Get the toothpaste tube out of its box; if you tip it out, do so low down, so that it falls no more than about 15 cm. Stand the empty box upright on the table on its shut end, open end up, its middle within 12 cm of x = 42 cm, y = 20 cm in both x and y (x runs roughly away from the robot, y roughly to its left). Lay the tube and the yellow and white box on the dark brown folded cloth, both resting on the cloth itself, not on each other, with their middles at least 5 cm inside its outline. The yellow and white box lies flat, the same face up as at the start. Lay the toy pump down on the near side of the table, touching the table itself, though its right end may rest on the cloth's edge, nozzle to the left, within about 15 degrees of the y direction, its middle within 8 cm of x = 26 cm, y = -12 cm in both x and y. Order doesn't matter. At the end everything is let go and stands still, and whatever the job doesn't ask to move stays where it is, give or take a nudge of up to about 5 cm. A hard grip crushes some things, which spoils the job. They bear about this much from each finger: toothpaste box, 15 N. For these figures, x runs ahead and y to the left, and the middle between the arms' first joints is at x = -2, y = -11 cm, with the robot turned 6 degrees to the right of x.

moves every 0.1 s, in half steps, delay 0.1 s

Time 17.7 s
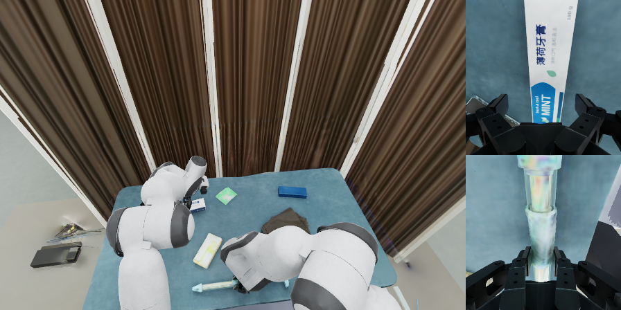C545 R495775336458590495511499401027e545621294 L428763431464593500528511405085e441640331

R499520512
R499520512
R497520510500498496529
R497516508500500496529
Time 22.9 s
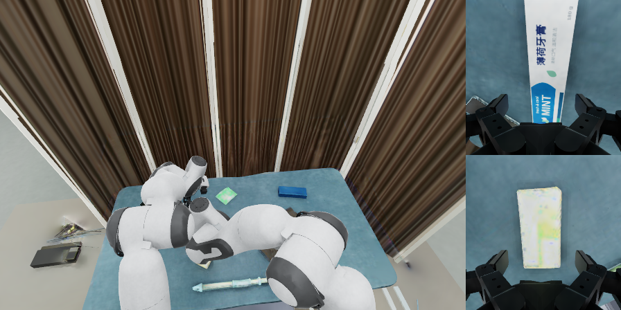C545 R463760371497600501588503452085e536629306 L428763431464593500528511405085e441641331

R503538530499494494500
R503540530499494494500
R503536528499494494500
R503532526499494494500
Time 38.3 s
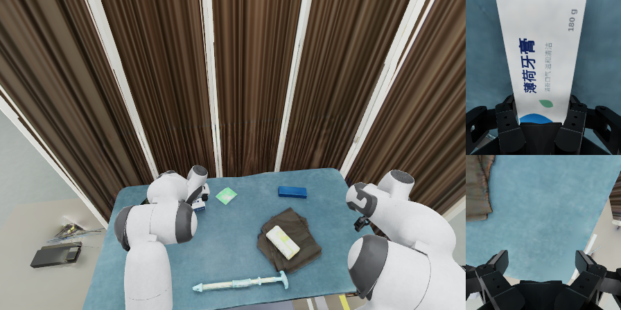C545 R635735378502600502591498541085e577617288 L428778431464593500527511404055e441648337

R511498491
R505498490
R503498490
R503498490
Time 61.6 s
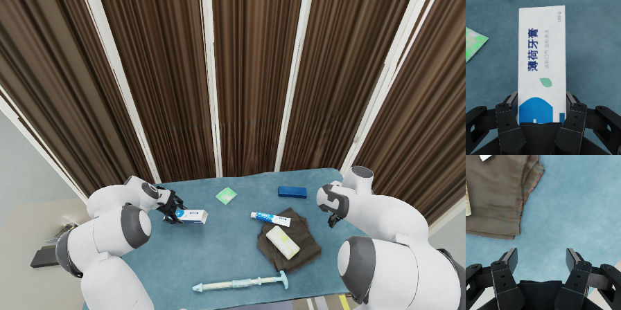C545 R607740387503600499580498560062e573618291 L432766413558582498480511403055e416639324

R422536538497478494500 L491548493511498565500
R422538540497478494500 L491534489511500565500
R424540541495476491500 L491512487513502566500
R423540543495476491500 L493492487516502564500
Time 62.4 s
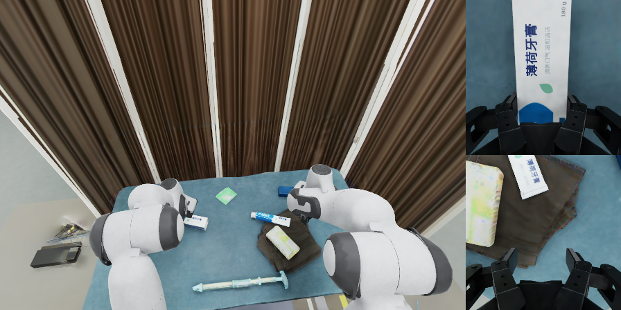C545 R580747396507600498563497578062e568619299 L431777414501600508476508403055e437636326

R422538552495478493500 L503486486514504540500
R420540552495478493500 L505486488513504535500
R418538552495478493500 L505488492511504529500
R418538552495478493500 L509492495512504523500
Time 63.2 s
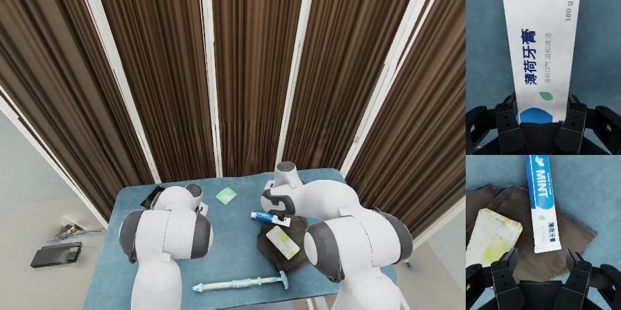C545 R554754406512599498543497590062e561625311 L431775412472595514474506404055e453635323

R423536546493484493500 L502462482498506464500
R427534545493486493500 L502438478495506449500
R433532542492488495500 L499414472493504445500
R438530540492488495500 L497402468493504445500
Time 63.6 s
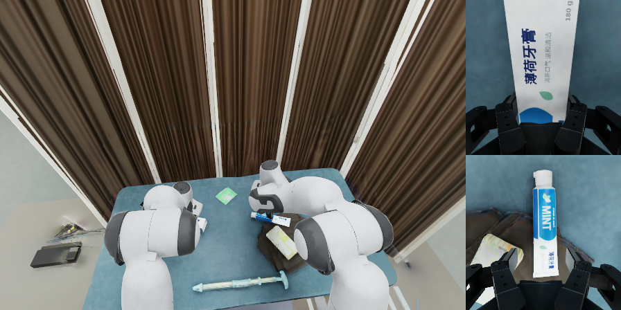C545 R542757411514599497534498594062e557629317 L430774411489599510476507403055e445633322

R448528537494492495500 L501406466493504447500
R457526532494496495500 L505416468495504447500
R474522523 L507430473493504447500
R488520517 L504440476493504449500
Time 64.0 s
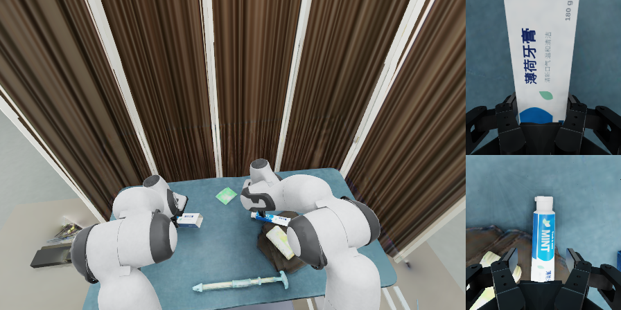C545 R534759415514599496530499595062e554632322 L428763405519598504479508403055e434627314

R497516514 L500448480493504449500
R501514510 L498452482493502449500
R501512510 L496458483493502449500
R501512508 L495466485491502449500
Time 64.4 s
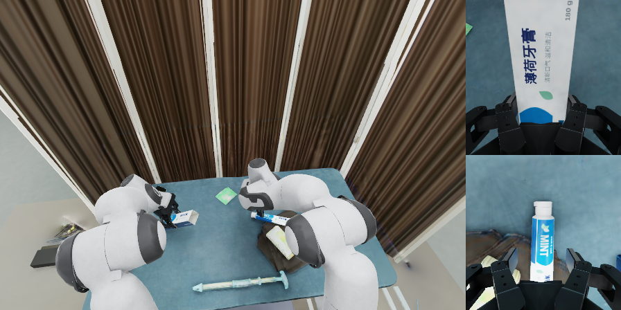C545 R533760416515599496530499595062e553633323 L427755400546589499481508402055e428627312

R499512508 L493476489491502447500
R499512508 L493486491491502447500
R500508504 L491494493489502447500
L489498491489502447500
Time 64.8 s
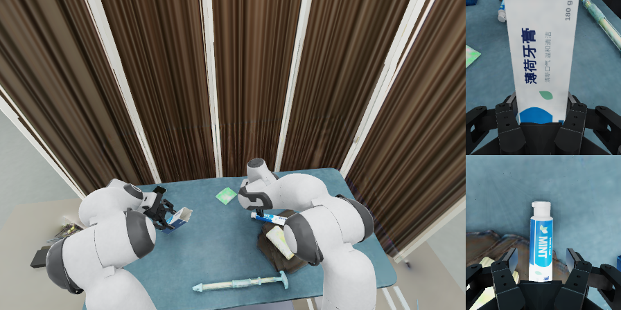C545 R532762417516599495530500595062e553635325 L426749396569572494483508402055e421630314

L489502493489502449500
R502494498 L488504495491502453500
R500494498 L492506499493500465500
R500494496 L494506501495500469500
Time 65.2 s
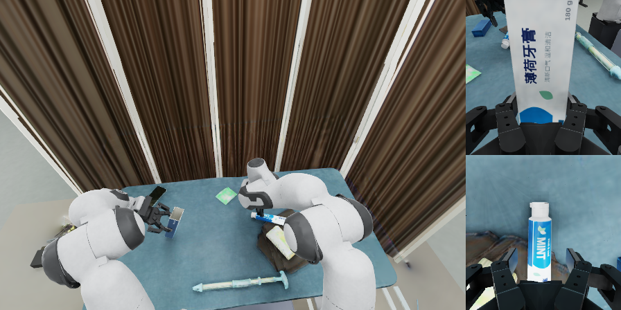C545 R533762417516599494531500595062e553635326 L424749393585551490485506401055e412637319

R500496496 L496504500495500469500
R500496496 L496500498495502473500
R502496496 L494502497495502473500
R502496496 L494504497494502475500
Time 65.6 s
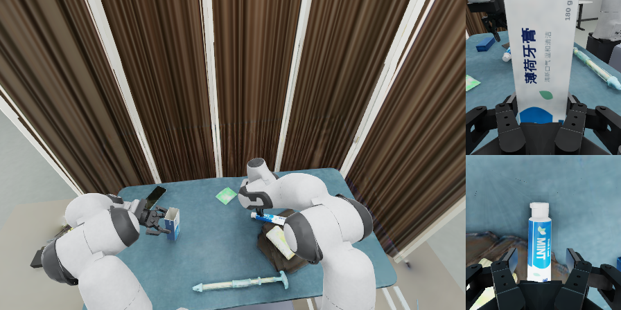C545 R532762417516599494530500595062e553635326 L423749392592537489486505401055e406643323

R502496496 L498504502496500481500
R502496496 L500504504499500490500
R502498496 L501502506
R500498496 L503496506
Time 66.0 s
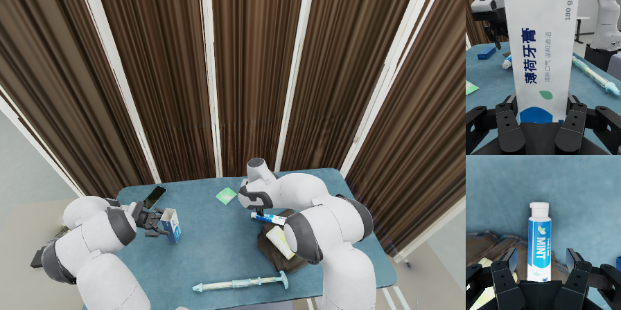C545 R533762417516599495530500595062e553635325 L422750391595529488486504401055e402648325

R500500496 L503494506
R500502496 L504494504
R500502496 L502496502
hold
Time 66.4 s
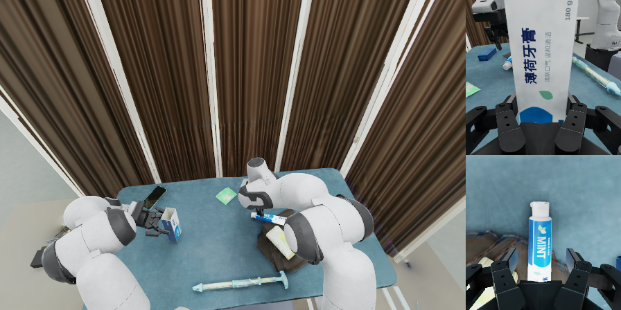C545 R533761417516599494530500595062e553635325 L423750392595529488486505401055e402648325

hold
hold
hold
hold
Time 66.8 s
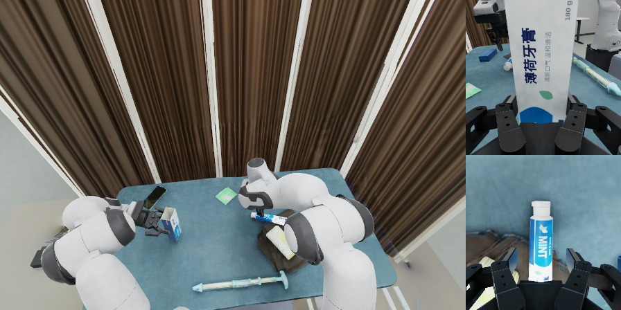C545 R533762417516599494530501595062e553635325 L423749392595528488486506401055e402648325

hold
R500520502 L502510498492500497500
R500542502 L502518498489502493500
R500560502 L500524500489502491500
R497576506 L498530504489502489500
R499576510 L495532506493502493500
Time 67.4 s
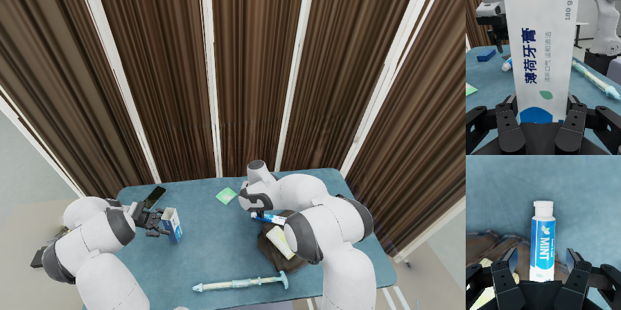C545 R533765415516599494530501596062e553636326 L423751391596525487486501401055e401650326

R499570512 L495528508496502496500
R501558514 L495518506
R500546516 L496508504
R502532518 L496504504
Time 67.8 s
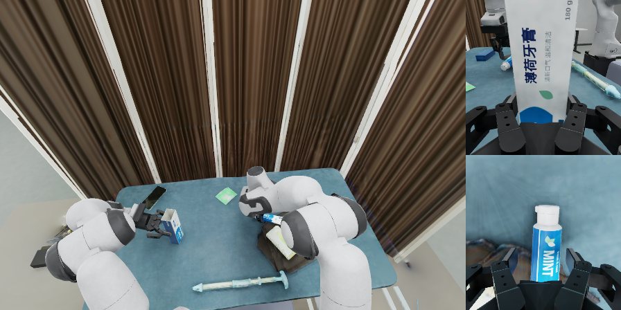C545 R532773414516599494529501596062e553639329 L423754391597522486486500401055e399654328

R502522518 L496504504
R502516520 L498504502
R502514520 L498504502
R502514520 L498506500
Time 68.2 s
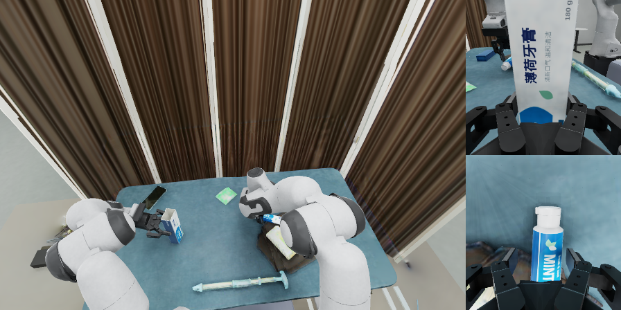C545 R532775414516599494529501596062e552640330 L423754392597522486486500401055e399655328

R502514520 L498504498
R500514518502502500460 L498504498498500500530
R501512514502502500460 L498504498500500500530
R499508508502502500460 L500504498500500500529
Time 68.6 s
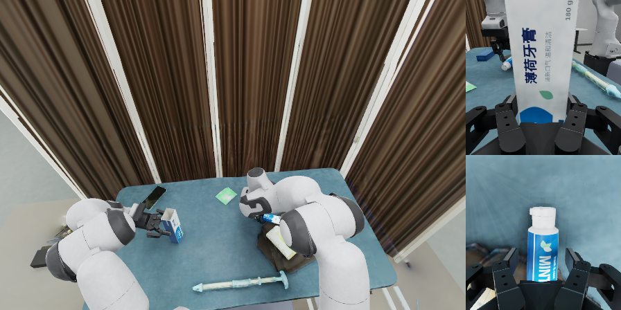C545 R533776416516599495530500595053e552641331 L423755392597522486486500401062e399655328

R498504504500500500470 L498502498500500500517
R498500500500500500479 L498500498500500502506
R498502498500500500481
R498502498500500500482
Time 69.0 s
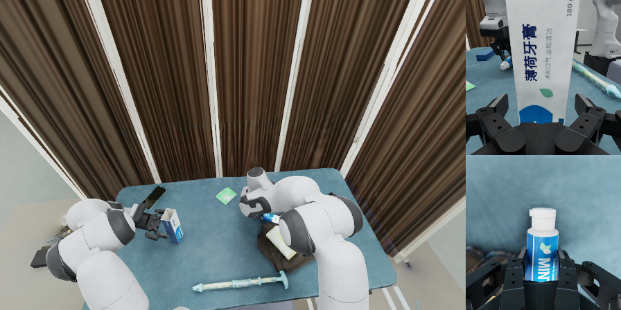C545 R533776417516599495531500595033e552641332 L423755392597522486486499401085e398656328

R498502498500500500482
R498502498500500500482
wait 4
R500482498 L482494502
R500460496 L461490506
R511434493500512500490 L435482509
R523410490500522500490 L416474512
R548406481498538500490 L410464511
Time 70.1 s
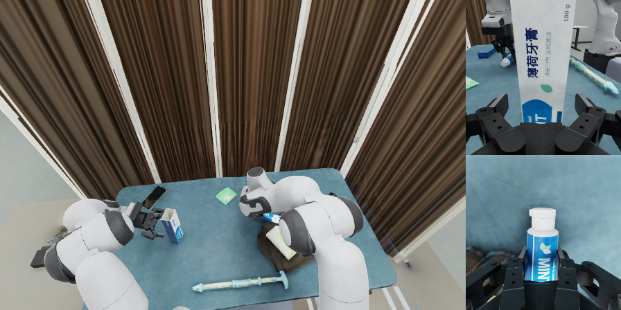C545 R533775417516599495533499594033e553641331 L418753393596524486486500401085e397656327

R571414471498548502490 L412460513
R584434462499554508490 L429460511499502494500
R589452455503556512490 L445458510499504494500
R587466451506554517490 L463460508499504494500
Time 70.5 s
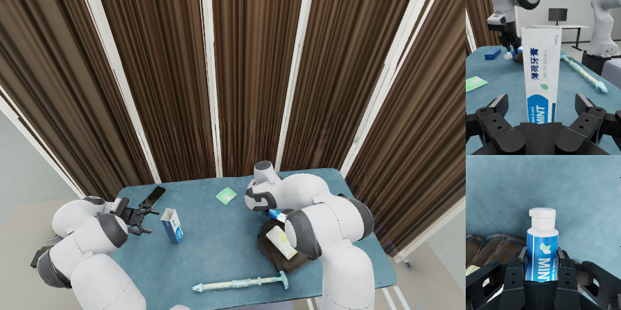C545 R542767417515599493553497585033e556636327 L405746394596525488487500401085e394657325

R583470452512552521490 L473460507498504496500
R579472452516550522490 L481464506498504496500
R579472452516548522490 L486468503498504496500
R553482457512534517490 L492480499
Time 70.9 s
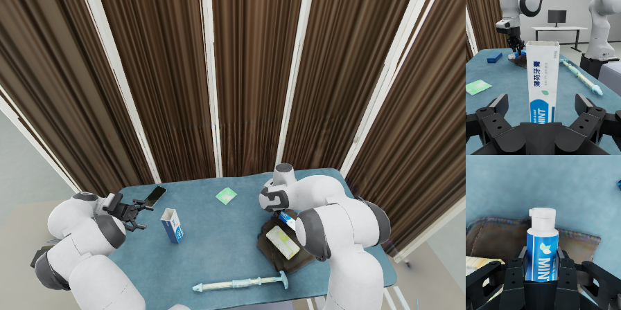C545 R556768414507600496573498568033e561633324 L400739395596524487487500401085e392657324

R527494467507520513490 L496490498
R503500474505510509490 L498496496
R488504483503504506490 L500498496
R487504489501502506490
